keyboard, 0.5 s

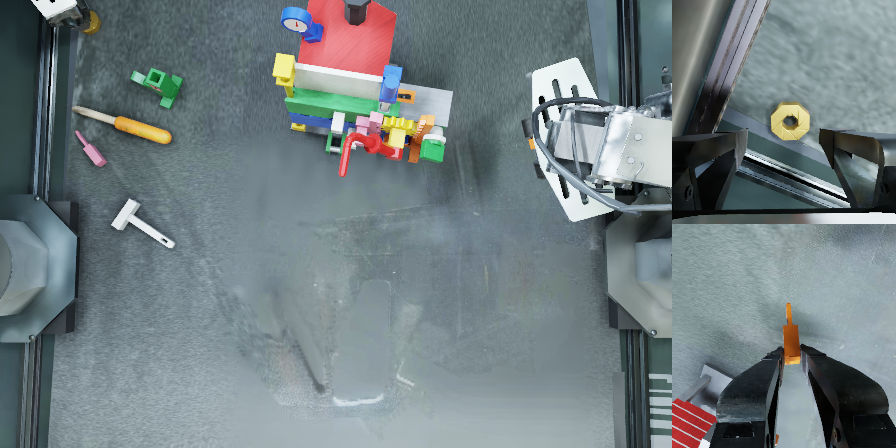R 232 560 139, 15 95 26, 30 21 -93, 11. L -386 676 369, -1 100 -1, 45 0 -89, 54. Camera 719, -1 100 8, 100 1 0

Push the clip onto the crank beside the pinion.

R> a96 r67 w31 k10 e15 j27 x11
